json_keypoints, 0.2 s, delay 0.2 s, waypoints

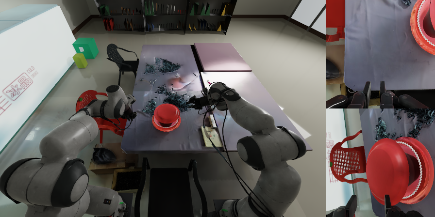R 665 -117 297, 21 78 -59, -13 -58 -81, 45. L 506 326 291, 15 -6 -99, 4 -100 7, 18. Camera -73 58 1096, 65 3 -76, 4 -100 0
{"right": {"points": [639.9, -210.6, 368.3, 669.4, -98.5, 323.5, 661.2, -135.9, 271.3]}, "left": {"points": [487.6, 332.7, 409.2, 506.9, 306.8, 292.1, 505.2, 344.4, 289.6]}}

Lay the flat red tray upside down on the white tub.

{"right": {"points": [643.5, -209.9, 367.7, 671.6, -98.2, 320.8, 662.9, -136.7, 269.0]}, "left": {"points": [488.2, 332.4, 408.9, 507.4, 306.2, 291.7, 505.8, 344.5, 289.2]}}
